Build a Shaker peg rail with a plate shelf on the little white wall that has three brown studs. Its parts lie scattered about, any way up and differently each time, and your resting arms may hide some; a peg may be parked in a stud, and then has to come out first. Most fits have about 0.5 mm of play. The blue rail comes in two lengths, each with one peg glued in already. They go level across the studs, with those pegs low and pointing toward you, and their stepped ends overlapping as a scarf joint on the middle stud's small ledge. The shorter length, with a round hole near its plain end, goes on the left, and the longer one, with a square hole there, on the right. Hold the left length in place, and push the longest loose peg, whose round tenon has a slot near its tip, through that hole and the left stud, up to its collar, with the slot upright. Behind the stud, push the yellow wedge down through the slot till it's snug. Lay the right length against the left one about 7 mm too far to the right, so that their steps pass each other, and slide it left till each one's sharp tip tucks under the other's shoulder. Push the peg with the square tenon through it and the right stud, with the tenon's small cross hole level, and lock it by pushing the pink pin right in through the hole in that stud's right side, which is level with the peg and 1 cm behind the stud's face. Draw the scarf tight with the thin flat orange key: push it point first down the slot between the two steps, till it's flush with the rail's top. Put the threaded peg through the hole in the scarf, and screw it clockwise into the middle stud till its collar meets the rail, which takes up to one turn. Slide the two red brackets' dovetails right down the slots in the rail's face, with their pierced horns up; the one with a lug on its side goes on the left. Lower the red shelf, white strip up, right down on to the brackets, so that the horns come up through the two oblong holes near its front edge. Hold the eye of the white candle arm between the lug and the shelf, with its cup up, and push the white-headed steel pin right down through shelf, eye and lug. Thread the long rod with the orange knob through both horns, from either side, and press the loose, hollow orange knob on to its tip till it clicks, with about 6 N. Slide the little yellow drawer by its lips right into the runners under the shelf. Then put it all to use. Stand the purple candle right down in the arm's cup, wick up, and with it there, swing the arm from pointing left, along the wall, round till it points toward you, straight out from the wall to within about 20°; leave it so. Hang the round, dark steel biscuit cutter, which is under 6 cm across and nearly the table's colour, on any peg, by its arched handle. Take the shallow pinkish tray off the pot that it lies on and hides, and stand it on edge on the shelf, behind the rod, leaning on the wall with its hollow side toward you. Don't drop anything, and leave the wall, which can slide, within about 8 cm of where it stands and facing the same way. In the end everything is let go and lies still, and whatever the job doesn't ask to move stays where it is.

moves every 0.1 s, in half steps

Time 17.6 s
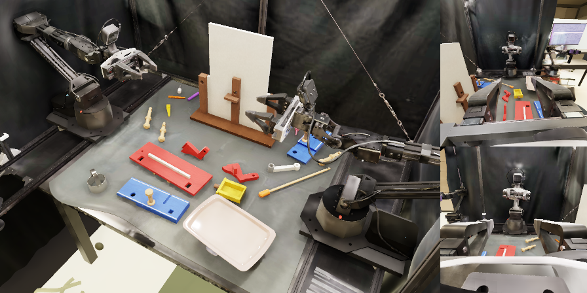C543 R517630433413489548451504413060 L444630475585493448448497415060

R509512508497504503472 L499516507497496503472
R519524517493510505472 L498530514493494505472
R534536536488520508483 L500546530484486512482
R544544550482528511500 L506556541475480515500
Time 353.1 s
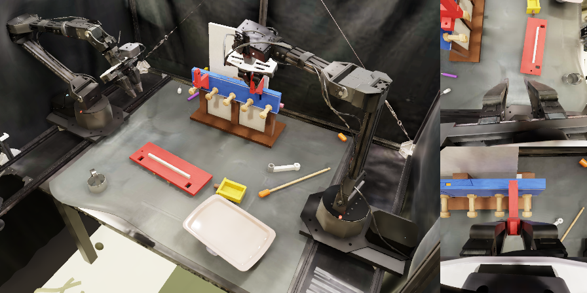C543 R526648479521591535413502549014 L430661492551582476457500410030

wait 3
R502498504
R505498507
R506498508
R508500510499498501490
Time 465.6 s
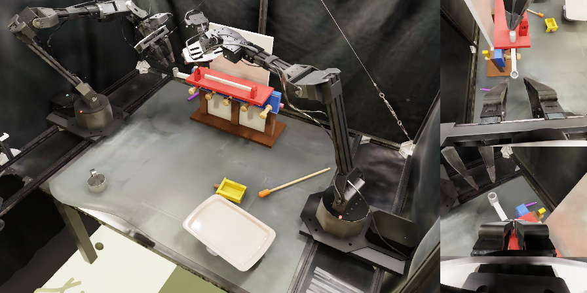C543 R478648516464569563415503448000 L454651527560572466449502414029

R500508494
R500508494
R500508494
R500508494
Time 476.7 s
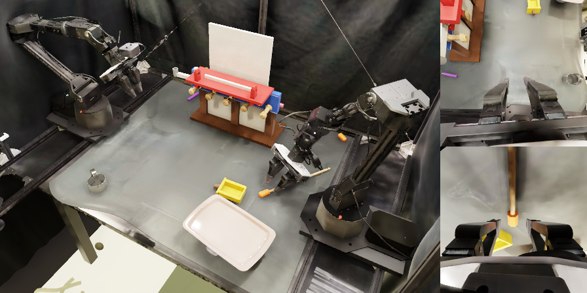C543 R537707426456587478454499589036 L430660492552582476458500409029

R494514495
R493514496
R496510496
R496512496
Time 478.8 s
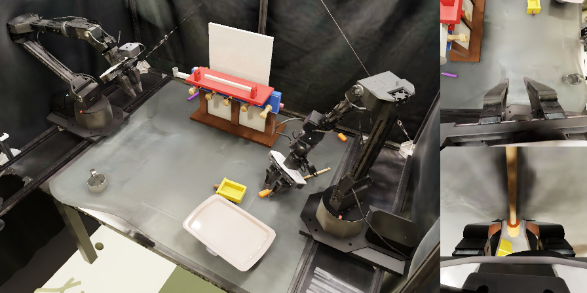C543 R535713425455587478455499589021 L429660492552582476458500409029

R500500500500500500476
R500500500500500500483
R500500500500500500483
R500500500500500500483
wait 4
R501486499 L499494504493492505508
R503474497499500499490 L498488509485484508508
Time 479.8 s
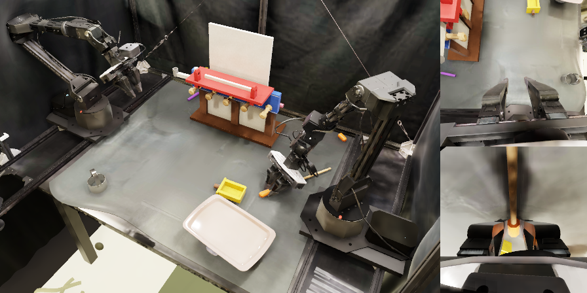C543 R535713425456587478455500589017 L429661492551582475458499409032

R499456499 L501468511471472511505
R493444505 L505446510460466512500
R476432508509502508490 L522430506452460521500
R461426511516506512490 L535426500443456530500
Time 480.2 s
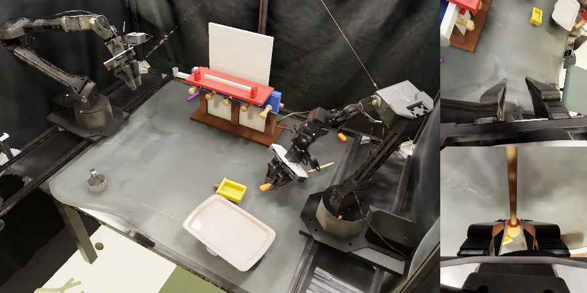C543 R534704424455587480458499591017 L431653495547582466482471406036

R440406524521518519490 L548438492437462543500
R425390538521526522490 L552448487430468550500
R418386561512536522490 L555446487424474545500
R416390575504540520490 L558440490420476538500
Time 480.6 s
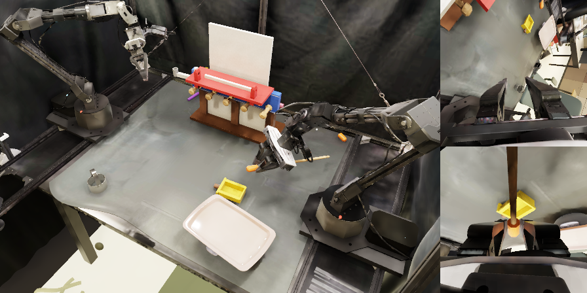C543 R522687431444583496476489596017 L440647494532575442515435425036

R411398584495542517490 L562440497419474527500
R405406584489540515490 L567444504422472518500
R396408576488532516490 L564458509433472512500
R392408569490528520490 L560470511442472510500
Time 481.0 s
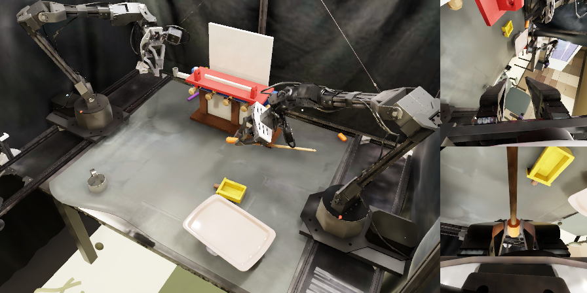C543 R506672444438578504502496600017 L451642496534549420536414463036

R387408568493526523490 L553484504455478508500
R385408571494526524490 L541496496465482509500
R387412581498526526490 L529500486480488504500
R390416589501528525490 L517502478489494501500
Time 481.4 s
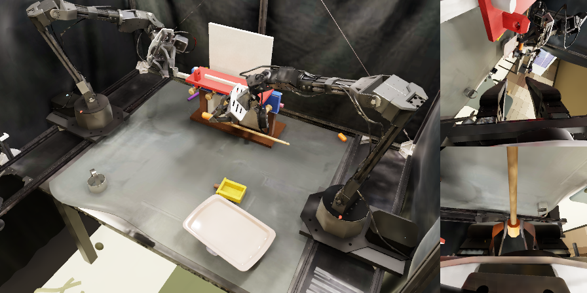C543 R488660457430570512519502598017 L458644496541537416545412483036

R397428596503530527490 L507498477
R402434597503530527490 L501492484
R416446594503528524490 L497488492
R425452586504526522490 L497490494
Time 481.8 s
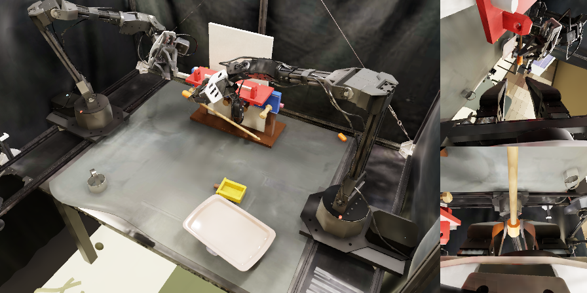C543 R472653474425562525536507593017 L459644494541536416545412484036

R442460574507522519490 L497488494
R451462563505518518490 L497490494
R461466546505512515490 L497490494
R471472536503510511490 L496492496
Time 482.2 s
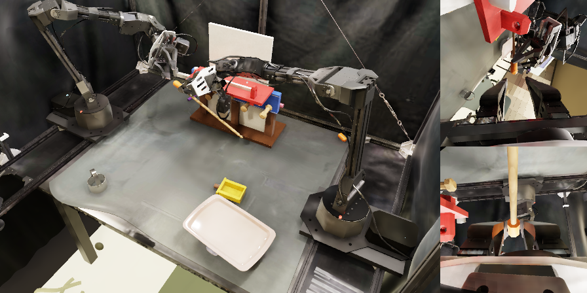C543 R465652484424556533545509589017 L459644494541535416545412485036

R483470519503506508490 L496494496
R488470508505502507490 L499496499
R493466502505500507490
R494468500505500507490
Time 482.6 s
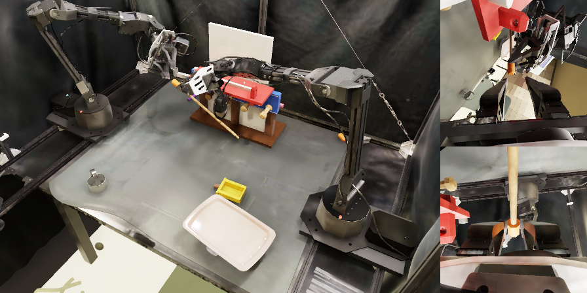C543 R464652486424556534547510588017 L459643494541535416544411485036

R494468500505500507490
R494468500506500505490
R496470499504500504490
R497476497
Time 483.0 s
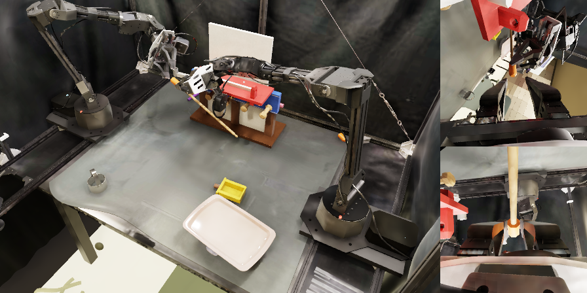C543 R463651486424554535547509588017 L459643494541535416544411485036

R500482500
R501486499
R500490500
R500496500
